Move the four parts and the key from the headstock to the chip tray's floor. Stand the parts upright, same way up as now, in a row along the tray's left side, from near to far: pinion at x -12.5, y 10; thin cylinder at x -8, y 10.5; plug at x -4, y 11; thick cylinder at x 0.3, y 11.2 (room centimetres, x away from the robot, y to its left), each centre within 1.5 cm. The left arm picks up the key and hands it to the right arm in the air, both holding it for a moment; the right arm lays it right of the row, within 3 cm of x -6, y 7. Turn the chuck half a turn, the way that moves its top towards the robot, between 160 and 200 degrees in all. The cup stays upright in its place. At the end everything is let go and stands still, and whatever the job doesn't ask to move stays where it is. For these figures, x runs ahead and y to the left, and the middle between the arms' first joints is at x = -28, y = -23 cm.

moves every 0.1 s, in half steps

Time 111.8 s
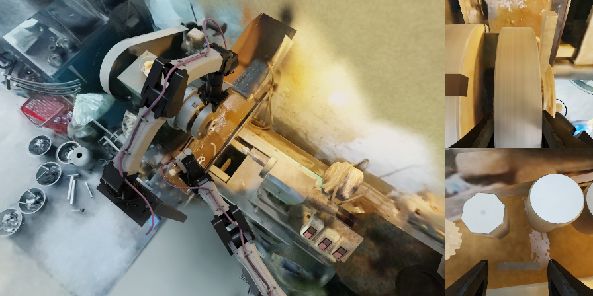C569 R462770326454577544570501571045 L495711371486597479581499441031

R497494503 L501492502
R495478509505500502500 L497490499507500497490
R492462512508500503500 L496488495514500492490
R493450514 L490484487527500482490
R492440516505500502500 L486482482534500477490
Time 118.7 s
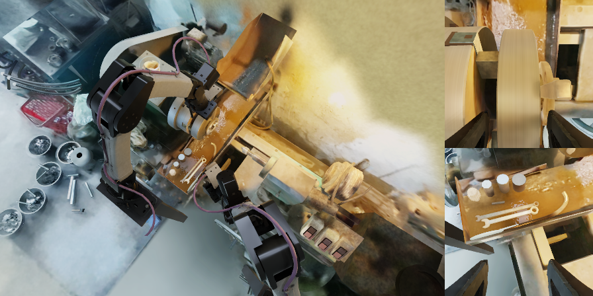C569 R497724304457570556579500561045 L491706365513598518581500441044

L497502497499500503460
L497502497499500503460
L499502498499500503470
L499502498499500503469
L499502498499500503469
L497500493506502498490
L496500486510502493490
L488502477522500484490
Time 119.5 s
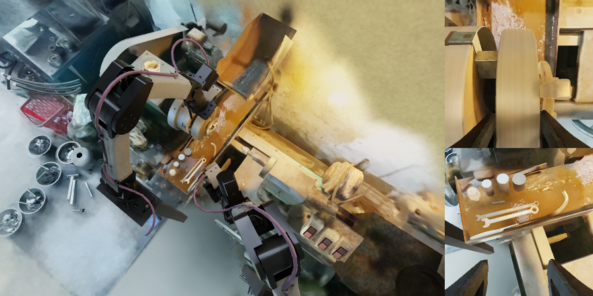C569 R497724304457571556579500561045 L491706365516597521580499441031

L484502472532500478490
L480504469537500474490
L479506465537500474490
L476510464537500474490
L476512463537500474490
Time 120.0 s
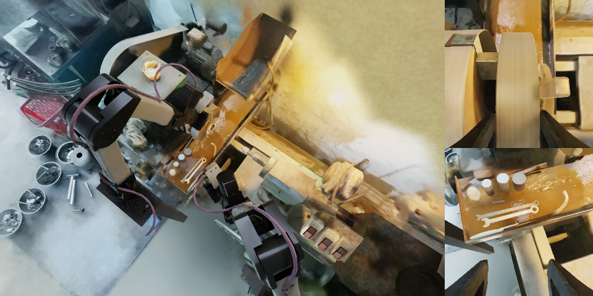C569 R497724304457571556579500561045 L488706361532585542580500440031

L476516463537500474490
L474520463537500474490
L478520468533500475490
L479522470532500478490
L483520475522500484490
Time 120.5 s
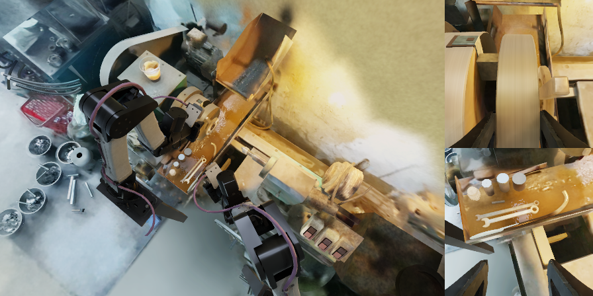C569 R497724304457571556579500561045 L485708357548561564580500440031

L486520478515500489490
L487518479
L489516483
L489516485495500504490
L492516486493500505490
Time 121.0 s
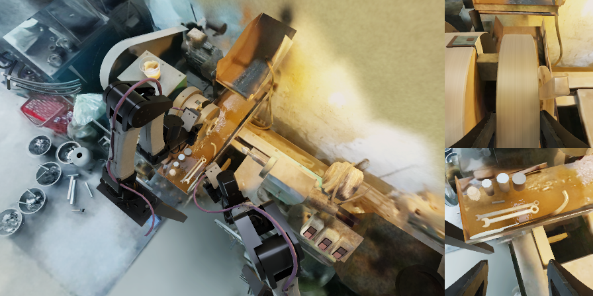C569 R497724304457571556579500561045 L484708355550554568580500440031

L492516486493500505490
L492516486493500505490
L490516487493500505490
L490516487493500505490
L490516487493500505490
L491516489493500505490
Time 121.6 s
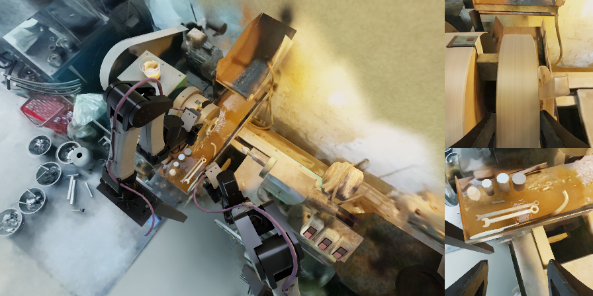C569 R497724304457571556579500561045 L484709355550554568580500440031

L493514488493500505490
L493512490495500504490
L493512490495500504490
L493512490495500504490
L493512490495500504490
L493512490495500504490
L492512490495500504490
L493512490495500504490
L493512490495500504490
L493512490495500504490
L493512490495500504490
L491516489493500505517
L490522487490500508517
L477526471479500517515
L494486492485500511500
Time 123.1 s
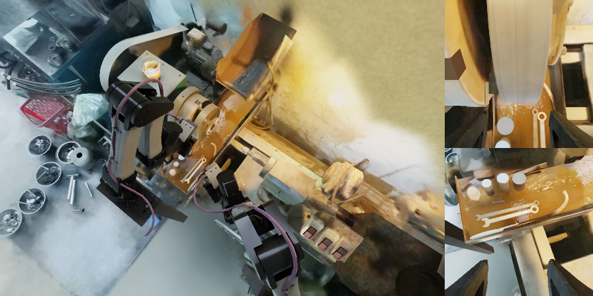C569 R497724304457571556579500561045 L475721344539575554580501441047

L516436517496500502500
L521416524498500501500
L519416518494500502500
L514422513490500507500
L524420527486500508500
